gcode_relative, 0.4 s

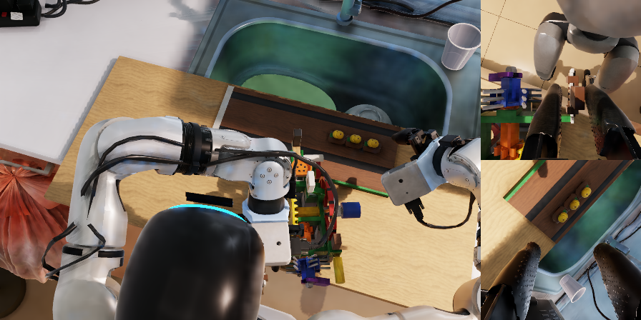R 348 -241 139, 50 32 -80, 54 61 58, 51. L 141 -47 117, -51 -9 -86, -20 98 2, 22. Camera -90 -50 860, 47 8 -88, 16 -99 0

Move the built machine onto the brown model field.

T1 G91 G1 X0.0 Y0.0 Z0.0 A0.0 B0.0 C0.0 S51.7
T2 G91 G1 X15.9 Y3.6 Z27.4 A-1.0 B1.0 C2.1 S22.2
